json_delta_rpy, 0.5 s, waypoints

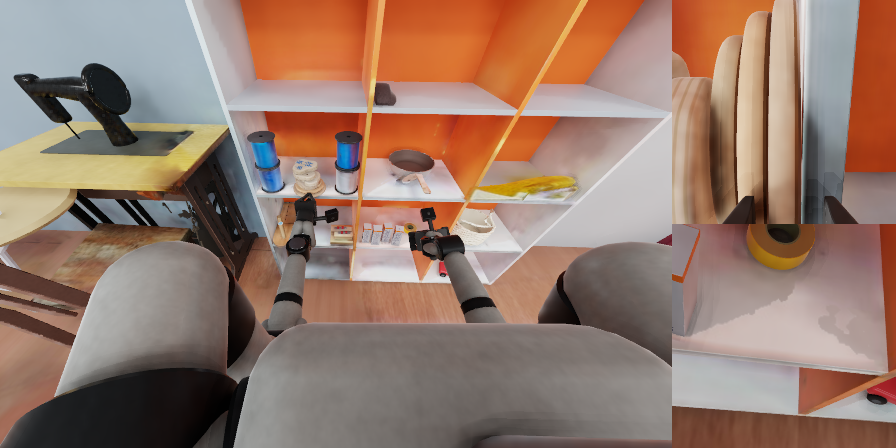R 586 -280 -119, 73 -14 -67, 2 -97 22, 89. L 664 154 4, 100 -4 1, 1 0 -100, 22. Base. Camera 61 58 489, 70 0 -72, 0 -100 1

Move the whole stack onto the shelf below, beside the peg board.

{"right": {"position": {"x": 0.1, "y": 0.0, "z": 0.1}, "rotation": {"roll": -0.1, "pitch": 0.0, "yaw": 0.0}}, "left": {"position": {"x": 0.0, "y": 2.4, "z": 2.3}, "rotation": {"roll": 0.0, "pitch": -0.1, "yaw": 0.2}, "grip": 0.13}, "base": {"forward": -0.2, "left": 0.2, "turn_left": 0.0}}
